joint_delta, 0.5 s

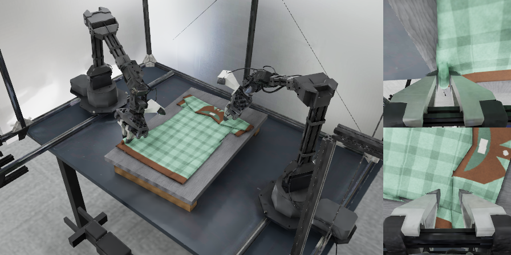R joints -34 -1 29 30 46 -67, 139 -100 142, -15 47 -87, 96 29 -1, 25. L joints -16 11 17 -19 65 -88, -172 126 106, -30 12 -95, -17 -98 -7, 12. Camera -827 -729 989, 60 50 -62, 64 -77 0

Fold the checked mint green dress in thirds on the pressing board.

R500500500500500500501 L583588315385734447488
